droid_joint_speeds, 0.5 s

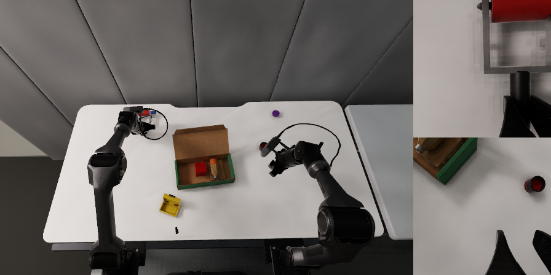R joints -3 92 -56 13 44 -59, 334 -264 147, 27 19 -94, 73 -68 8, 37. L joints 0 137 -108 2 42 -4, 546 297 26, 33 1 -94, 4 -100 1, 18. Camera -46 5 1025, 49 -1 -87, 0 -100 1

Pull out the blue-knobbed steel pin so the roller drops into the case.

[0.91, -0.28, 0.73, -1.08, -0.98, 1.50, 0.63, -0.10, -0.70, 0.90, 0.04, 0.07, -0.29, 0.97]
